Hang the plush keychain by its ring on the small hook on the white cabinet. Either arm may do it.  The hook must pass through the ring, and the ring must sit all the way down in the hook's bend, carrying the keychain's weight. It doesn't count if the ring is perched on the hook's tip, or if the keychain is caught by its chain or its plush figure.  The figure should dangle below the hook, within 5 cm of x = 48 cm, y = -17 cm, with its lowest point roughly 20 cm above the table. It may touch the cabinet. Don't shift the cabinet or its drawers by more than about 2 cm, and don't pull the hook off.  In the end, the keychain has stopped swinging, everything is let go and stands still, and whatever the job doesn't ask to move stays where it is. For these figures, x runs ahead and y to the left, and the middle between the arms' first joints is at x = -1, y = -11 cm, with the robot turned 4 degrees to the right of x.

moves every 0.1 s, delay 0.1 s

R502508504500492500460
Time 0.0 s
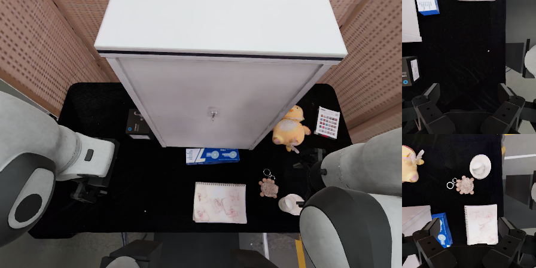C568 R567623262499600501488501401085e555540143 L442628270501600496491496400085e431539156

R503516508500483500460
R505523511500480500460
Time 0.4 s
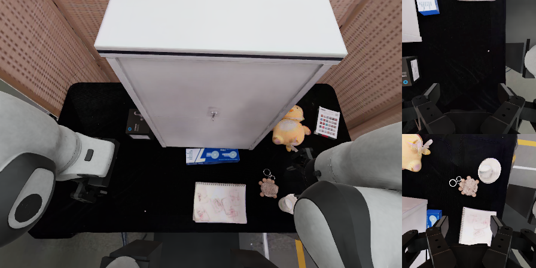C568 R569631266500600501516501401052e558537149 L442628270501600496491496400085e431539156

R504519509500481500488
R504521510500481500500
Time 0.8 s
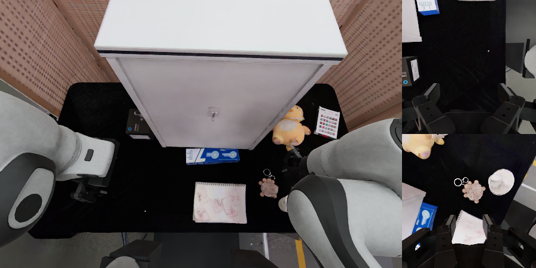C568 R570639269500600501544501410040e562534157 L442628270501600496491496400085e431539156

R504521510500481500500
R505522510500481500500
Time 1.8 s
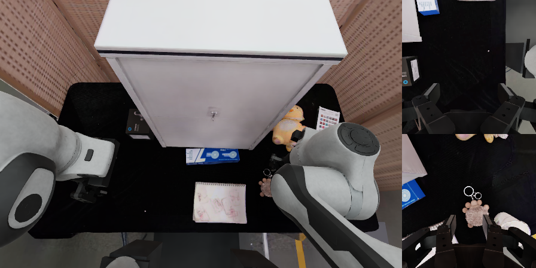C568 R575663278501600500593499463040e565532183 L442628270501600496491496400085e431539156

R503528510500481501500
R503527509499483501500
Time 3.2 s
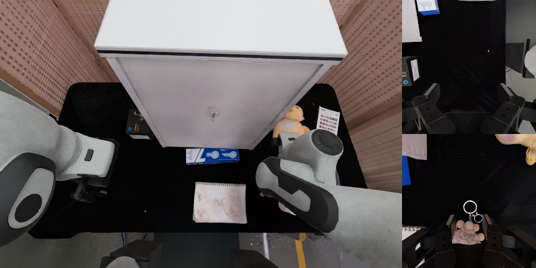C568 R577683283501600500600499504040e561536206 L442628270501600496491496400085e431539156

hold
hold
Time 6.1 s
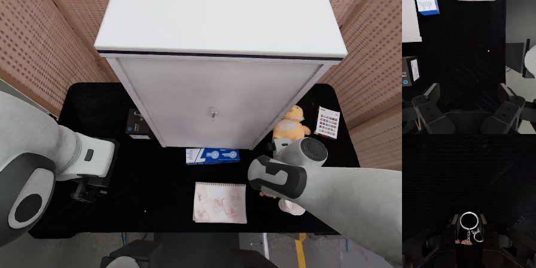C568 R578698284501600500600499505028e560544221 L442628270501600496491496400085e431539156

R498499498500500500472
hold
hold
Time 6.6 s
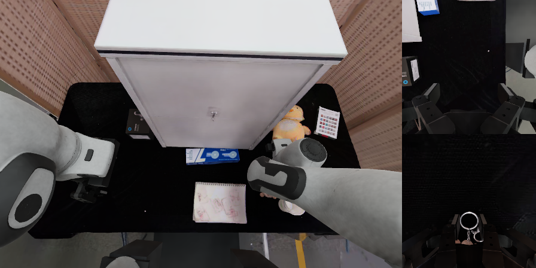C568 R577698283500600500600499505028e559543221 L442628270501600496491496400085e431539156

hold
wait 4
R500491498501500500490
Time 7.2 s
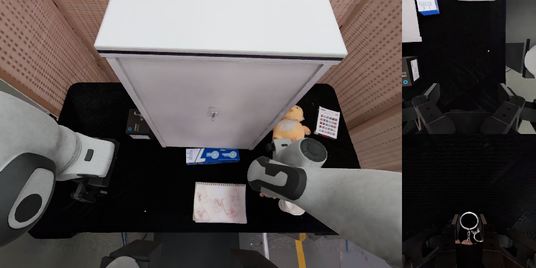C568 R577698283501600500600499505028e559543221 L442628270501600496491496400085e431539156

R500482496502501500490
R499473494504501500490
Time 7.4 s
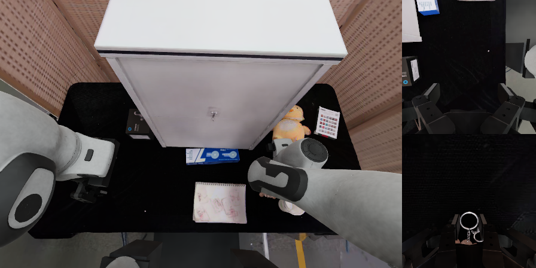C568 R578696283501600501600499504028e560542219 L442628270501600496491496400085e431539156

R498472494504501500490
R497473495504502500490
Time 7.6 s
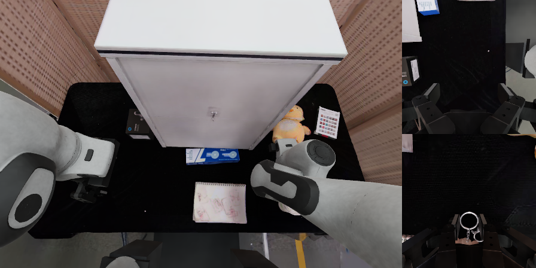C568 R577690282501600505600499504028e560539212 L442628270501600496491496400085e431539156

R496473496504502500490
R495472496505501500490
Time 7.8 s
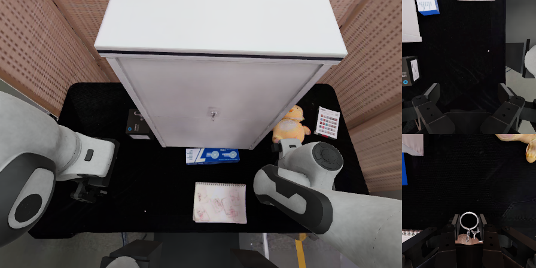C568 R576683281501600509600499502028e562535203 L442628270501600496491496400085e431539156

R495472496506501500490
R492467498508502500490
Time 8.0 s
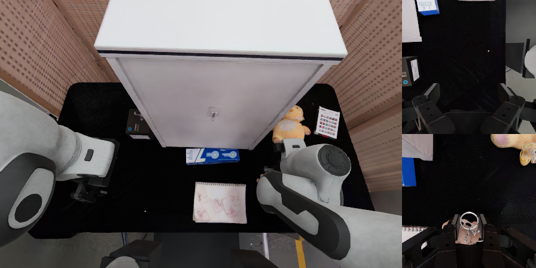C568 R575677281501599513600499501028e563533195 L442628270501600496491496400085e431539156

R489461500510502500490
R483453503513502500490
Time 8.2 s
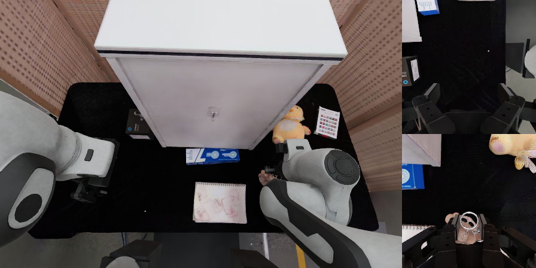C568 R573669281501598521600499499028e564532184 L442628270501600496491496400085e431539156

R479450504515502500490
R475450508517503500490
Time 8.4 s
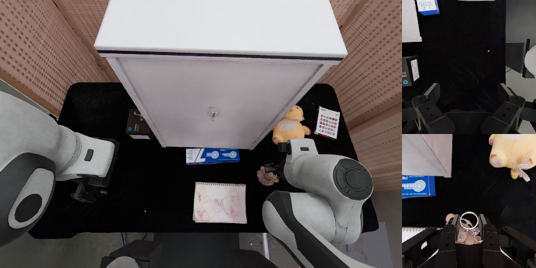C568 R568658283501595532600499498028e564532172 L442628270501600496491496400085e431539156

R473452510518503500490
R470456511519502500490
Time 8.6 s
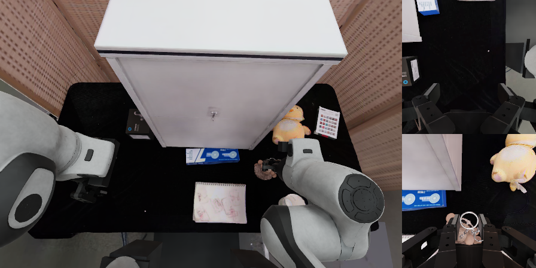C568 R563647285502590544600500496028e563533162 L442628270501600496491496400085e431539156

R469458510519502500490
R468461509519502500490
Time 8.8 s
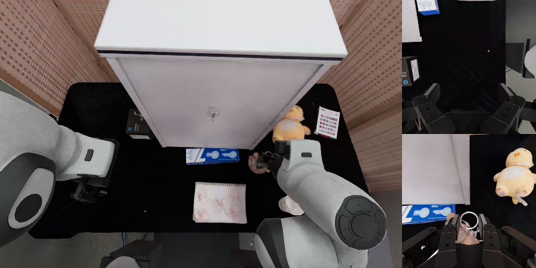C568 R556638287502582557600501495028e560535155 L442628270501600496491496400085e431539156

R468461509519502499490
R467463509519502500490
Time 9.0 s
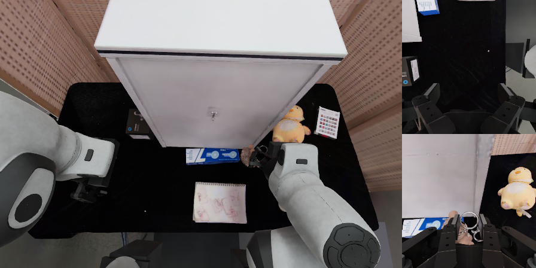C568 R550631289502576565600502494028e556537151 L442628270501600496491496400085e431539156

R467465509519502500490
R468468508519501500490
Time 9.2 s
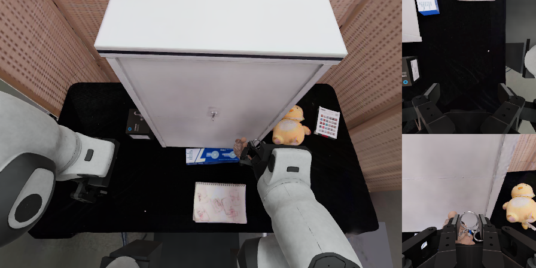C568 R541621291503563578600504494028e546539146 L442628270501600496491496400085e431539156

R468469508519502499490
R475477506515502500490
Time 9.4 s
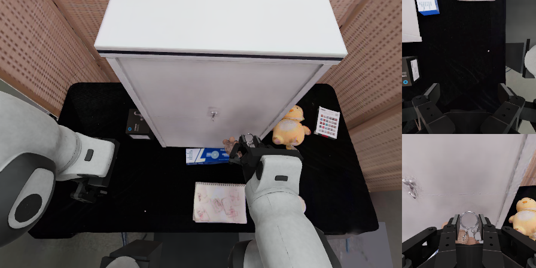C568 R534614293503552586600504494028e536543144 L442628270501600496491496400085e431539156

R481484505510501500490
R492492503504500500490
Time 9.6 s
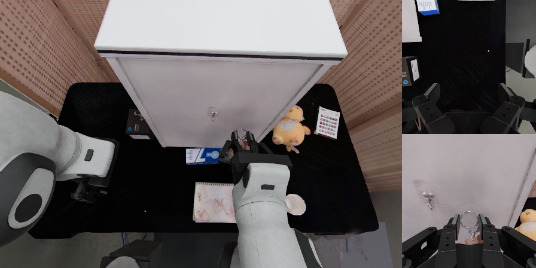C568 R530611293504545589600505493028e530546143 L442628270501600496491496400085e431539156

R498497502
hold
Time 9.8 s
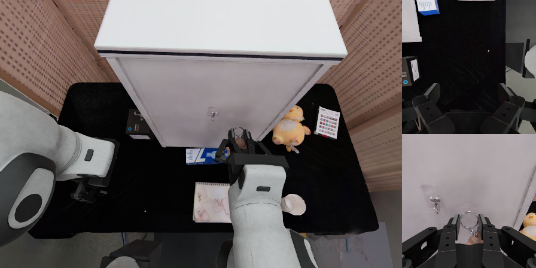C568 R529610294504544590600505493028e528546143 L442628270501600496491496400085e431539156

hold
hold
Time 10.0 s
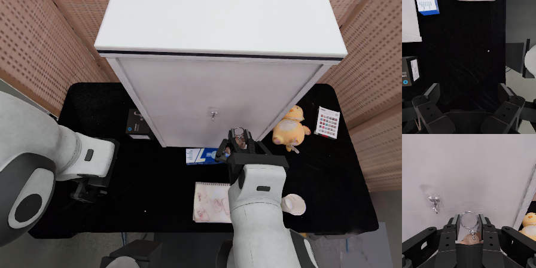C568 R529610294504544590600505493028e528546143 L442628270501600496491496400085e431539156

hold
hold
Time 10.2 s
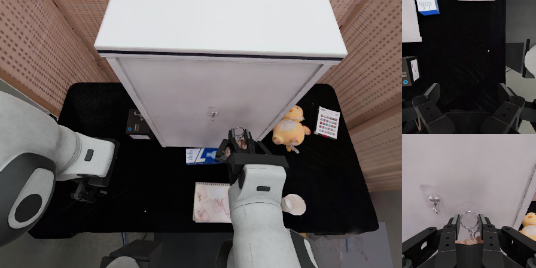C568 R529610294504544590600505493028e528547143 L442628270501600496491496400085e431539156

hold
hold
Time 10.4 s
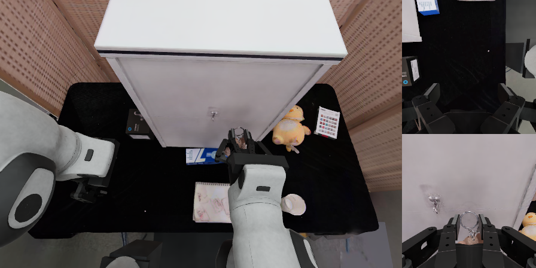C568 R529610294504544590600505493028e528547143 L442628270501600496491496400085e431539156

hold
hold
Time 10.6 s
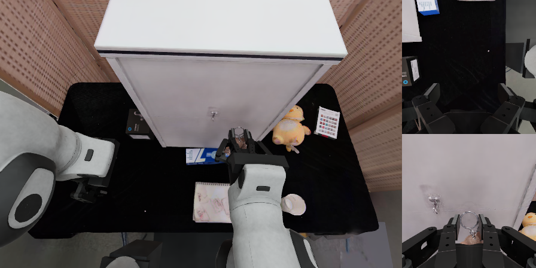C568 R529610294504544590600504493028e528547143 L442628270501600496491496400085e431539156

hold
hold
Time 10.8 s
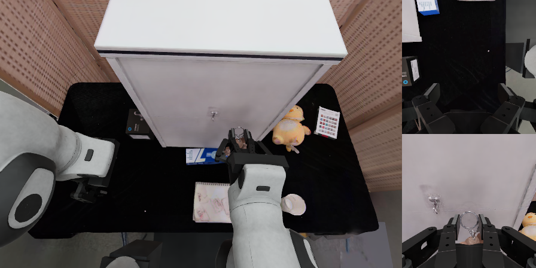C568 R529610294504544590600504493028e528547143 L442628270501600496491496400085e431539156

hold
hold
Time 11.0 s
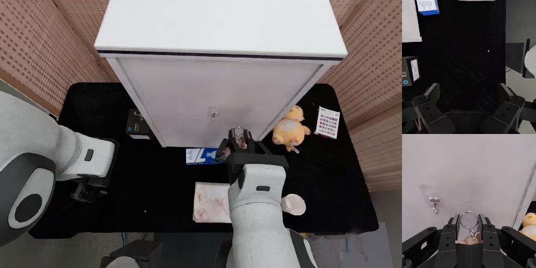C568 R529610294504544590600504493028e528547143 L442628270501600496491496400085e431539156

hold
hold
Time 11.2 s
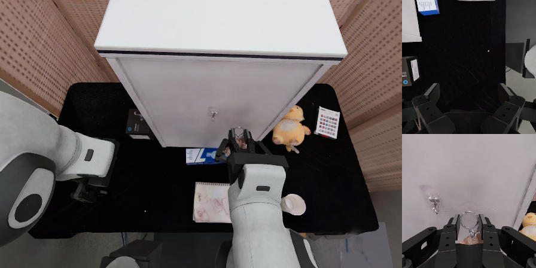C568 R529610294504544590600504493028e528547143 L442628270501600496491496400085e431539156

hold
hold
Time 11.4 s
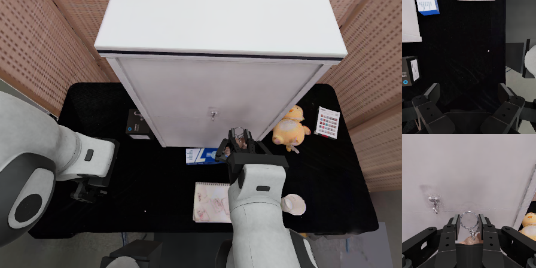C568 R529610294504544590600504493028e528547143 L442628270501600496491496400085e431539156

R488501502
R475501504
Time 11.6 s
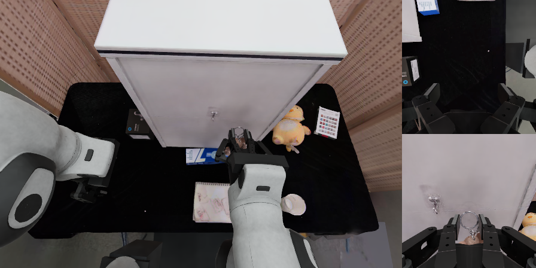C568 R528610294504544590600504494028e527547143 L442628270501600496491496400085e431539156

R470501506
R478501507
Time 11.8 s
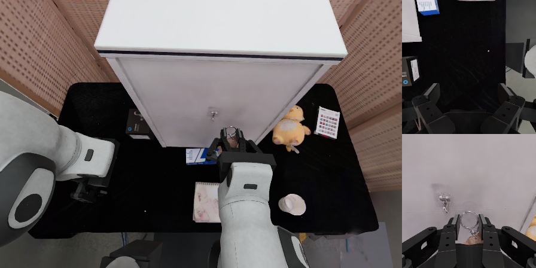C568 R523611295504544590600504494028e525548143 L442628270501600496491496400085e431539156

R485502506
R487502505
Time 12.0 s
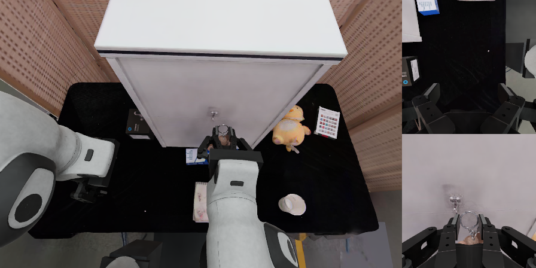C568 R518611297504544590600504493028e522549143 L442628270501600496491496400085e431539156

R492500503
R495500504
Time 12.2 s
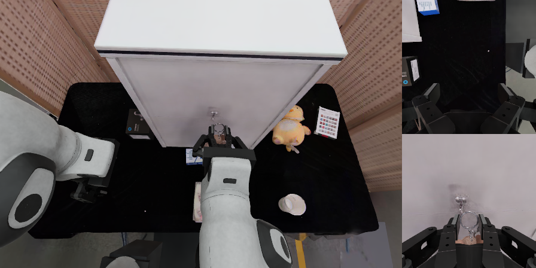C568 R516611297504544590600504493028e521550144 L442628270501600496491496400085e431539156

R496501505
R494502506
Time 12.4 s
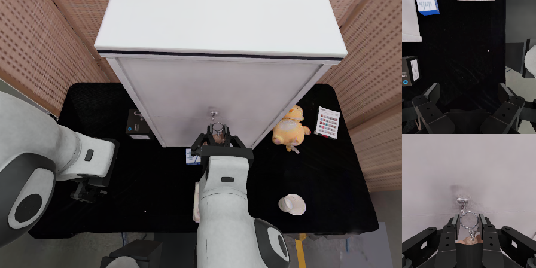C568 R515611298504544590600504493028e520550145 L442628270501600496491496400085e431539156

R494501506
R497500504
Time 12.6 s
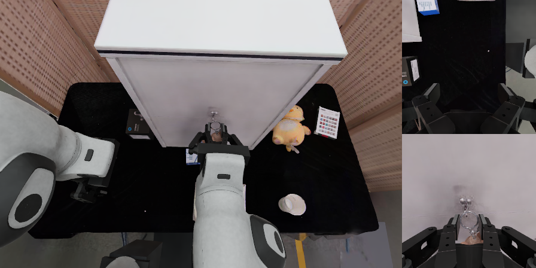C568 R514612299505544590600504493028e519550146 L442628270501600496491496400085e431539156

R498500505
R499501506
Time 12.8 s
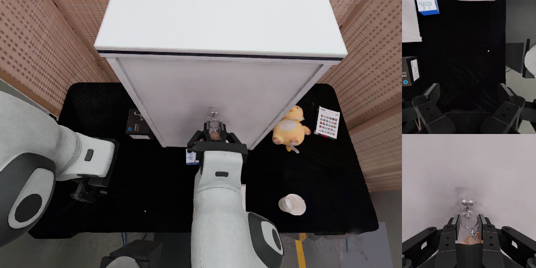C568 R514612300505544590600504493028e518550147 L442628270501600496491496400085e431539156

R498501505
R499500503
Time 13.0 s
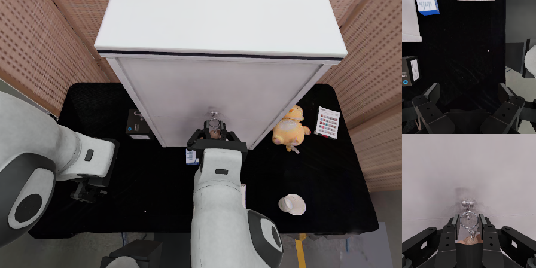C568 R514612302505544590600504493028e517550148 L442628270501600496491496400085e431539156

hold
hold
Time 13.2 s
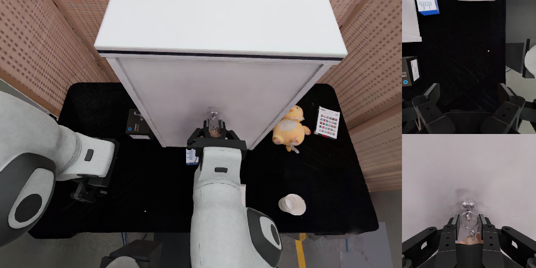C568 R513612302505544590600504493028e517550149 L442628270501600496491496400085e431539156

hold
hold
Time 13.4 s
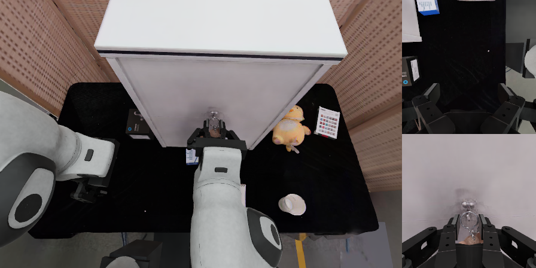C568 R513612302504544590600504493028e517550149 L442628270501600496491496400085e431539156

hold
hold
hold
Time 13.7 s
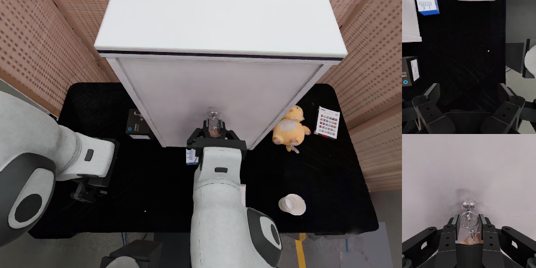C568 R513612302504544590600504493028e517549149 L442628270501600496491496400085e431539156

hold
hold
